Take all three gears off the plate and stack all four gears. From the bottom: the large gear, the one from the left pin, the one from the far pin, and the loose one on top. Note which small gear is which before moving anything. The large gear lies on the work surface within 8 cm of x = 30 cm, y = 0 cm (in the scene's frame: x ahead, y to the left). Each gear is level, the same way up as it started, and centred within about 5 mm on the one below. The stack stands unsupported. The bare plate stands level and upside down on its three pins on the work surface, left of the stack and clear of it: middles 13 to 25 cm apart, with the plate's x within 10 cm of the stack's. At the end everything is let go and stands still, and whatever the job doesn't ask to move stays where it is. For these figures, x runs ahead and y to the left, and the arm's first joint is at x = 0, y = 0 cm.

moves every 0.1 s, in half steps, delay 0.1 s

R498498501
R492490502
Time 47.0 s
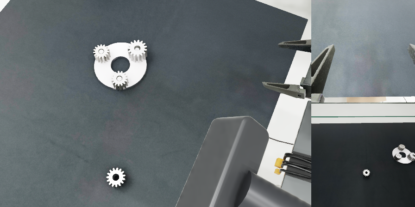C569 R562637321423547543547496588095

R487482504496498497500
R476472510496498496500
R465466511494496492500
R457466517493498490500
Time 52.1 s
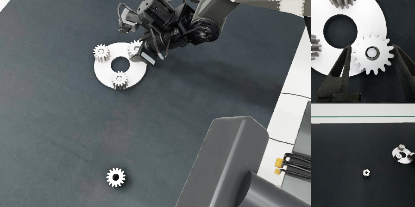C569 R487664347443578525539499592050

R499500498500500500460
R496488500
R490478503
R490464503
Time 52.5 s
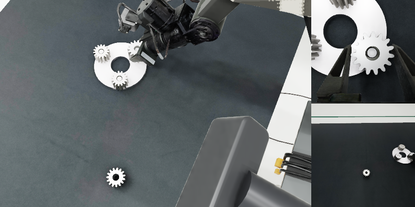C569 R487663346444580524539499592050

R488452504
R488438504
R491428504502500508490
R489440505503500510490
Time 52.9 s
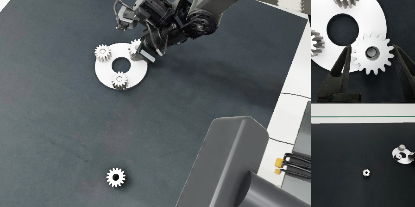C569 R488659346448582522538499592050

R487458506505500511490
R488472508504500509490
R489476505502500508490
R490478507504502507490
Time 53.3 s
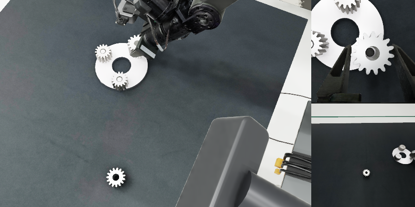C569 R488656346446581522538500593050

R490478507504502507490
R489480505503500505490
R493486504
R496492502
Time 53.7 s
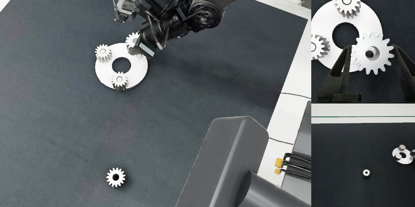C569 R487654346444579524538499592050

hold
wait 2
R525504483500498500490
R548508465500494500490
R546506466
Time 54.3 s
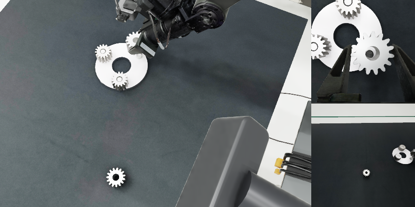C569 R490654344443579523537499593050

R548506465500494500490
R550502462502494504490
R561506456500492500490
R563508455499492498490
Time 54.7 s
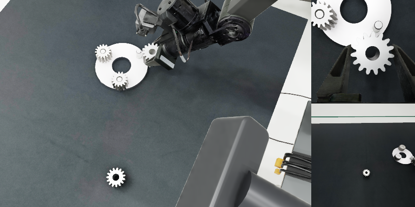C569 R501656336443580520533499595050

R561506456500492500490
R559506457500492500490
R553514463500494500490
R543518470
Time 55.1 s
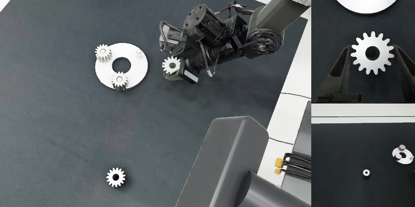C569 R511657329441579517528500596050

R534522474500496500490
R530520479499494498490
R522516485
R513518491
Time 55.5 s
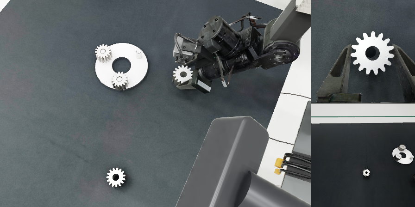C569 R516660325441579516526499597050

R506520495
R506524495
R508528494
R507528496
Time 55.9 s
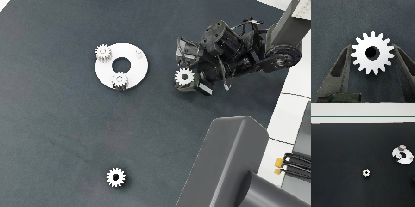C569 R516662325440578517526500597050

R507528496
R509522496
R509516496
R505510497
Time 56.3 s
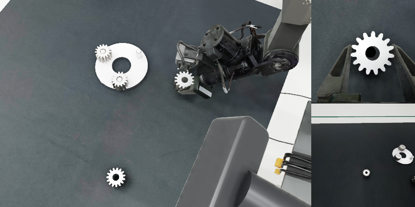C569 R517665324440579516526500597050

R505508497
R505508497
R504508500
R504508500
R504504498
